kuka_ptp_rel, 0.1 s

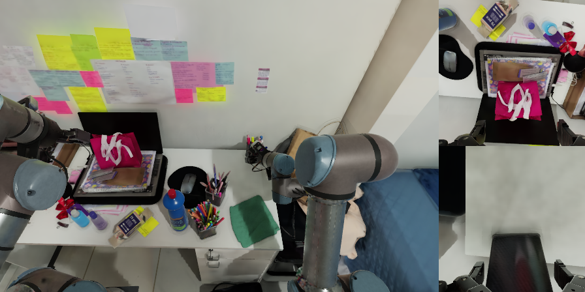R joints 93 -57 125 -204 -83 -6, 624 -187 49, 70 16 -69, -22 98 1, 87. L joints 73 -126 111 -103 -81 -16, 377 453 434, 50 1 -87, -4 100 -1, 88. Camera -97 45 947, 66 -4 -75, -4 -100 2

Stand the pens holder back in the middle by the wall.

R: PTP_REL {A1 -0.07, A2 -0.36, A3 0.26, A4 0.49, A5 0.13, A6 -0.26}
R: GRIP(87.6)
L: GRIP(87.6)
